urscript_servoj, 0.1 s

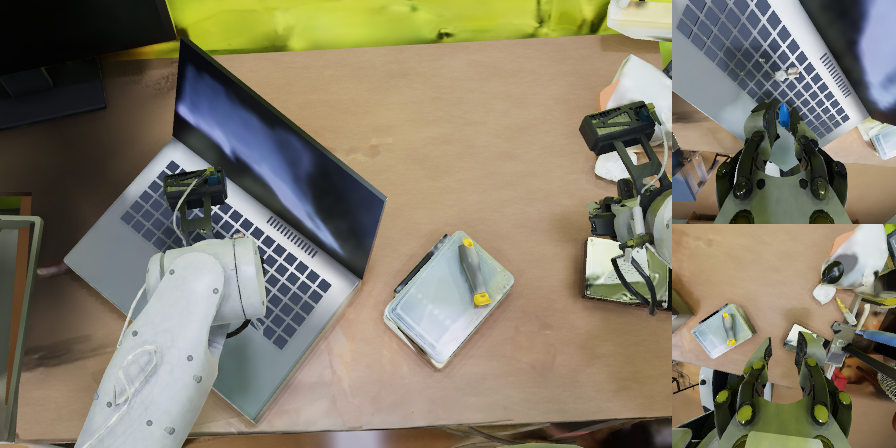R joints -77 -36 80 -107 -38 16 67, 445 -366 186, 48 4 -87, 8 -100 -1, 33. L joints 50 -85 -49 -73 67 33 -72, 496 76 98, 34 -2 -94, -5 -100 1, 13. Camera 189 12 1085, 32 -7 -94, -22 -97 0
servoj([-1.3440, -0.6208, 1.3912, -1.8629, -0.6627, 0.2799, 1.1661]) # right
rq_move(186) # right
servoj([0.8734, -1.4824, -0.8566, -1.2673, 1.1611, 0.5720, -1.2648]) # left
rq_move(229) # left

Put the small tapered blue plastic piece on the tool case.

servoj([-1.3785, -0.5822, 1.4492, -1.8538, -0.6247, 0.2417, 1.1520]) # right
rq_move(185) # right
servoj([0.9121, -1.4647, -0.8107, -1.3490, 1.1651, 0.5328, -1.2831]) # left
rq_move(255) # left
